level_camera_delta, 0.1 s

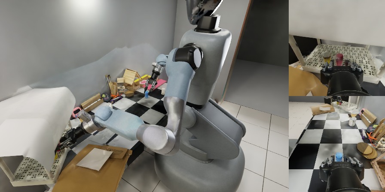R 18 690 1152, -42 71 -57, -80 0 59, 38. L -443 672 595, -84 50 -21, -25 0 97, 43. Camera 731, 0 53 85, 100 0 0

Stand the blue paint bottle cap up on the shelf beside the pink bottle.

R500501499500500500476 L503500501500499500501
